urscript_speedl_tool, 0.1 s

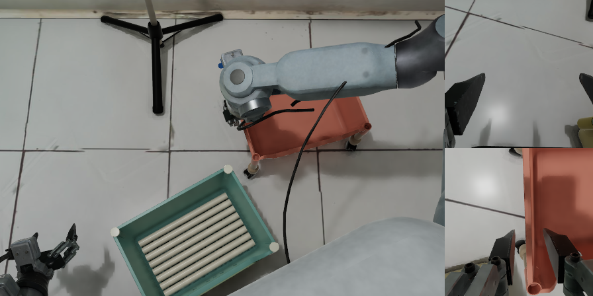R 51 1009 372, 4 99 11, 95 -7 29, 30. L -371 992 110, -5 66 75, 97 -16 20, 89. Camera 1197, 0 96 29, 100 0 0

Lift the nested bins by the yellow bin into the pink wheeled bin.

speedl(in_tool([-0.132, -0.006, -0.027, 0.63, 0.07, -0.06]), a=5) # right
rq_move(179) # right
speedl(in_tool([-0.130, 0.060, -0.032, -0.25, -0.34, -0.39]), a=5) # left
rq_move(74) # left
